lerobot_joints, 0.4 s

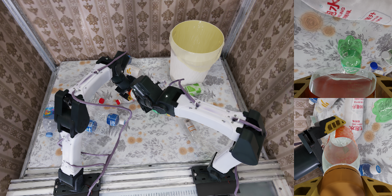R joints 52 90 79 -37 18 102, 302 3 231, 63 32 -71, -58 -41 -70, 40. L joints -30 124 112 -66 23 -73, 389 33 134, -1 -45 -90, 68 -66 32, 54. Camera -117 -11 860, 54 -2 -84, -7 -100 -2
{"right_j1.pos": 51.7, "right_j2.pos": 90.0, "right_j3.pos": 79.0, "right_j4.pos": -36.8, "right_j5.pos": 18.3, "right_j6.pos": 102.5, "right_grip.pos": 43, "left_j1.pos": -30.3, "left_j2.pos": 123.6, "left_j3.pos": 112.5, "left_j4.pos": -66.1, "left_j5.pos": 23.2, "left_j6.pos": -72.8, "left_grip.pos": 59}

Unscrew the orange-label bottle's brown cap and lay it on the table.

{"right_j1.pos": 52.4, "right_j2.pos": 90.4, "right_j3.pos": 79.4, "right_j4.pos": -36.9, "right_j5.pos": 19.8, "right_j6.pos": 42.0, "right_grip.pos": 0, "left_j1.pos": -30.3, "left_j2.pos": 123.8, "left_j3.pos": 112.7, "left_j4.pos": -66.4, "left_j5.pos": 23.1, "left_j6.pos": -72.2, "left_grip.pos": 15}
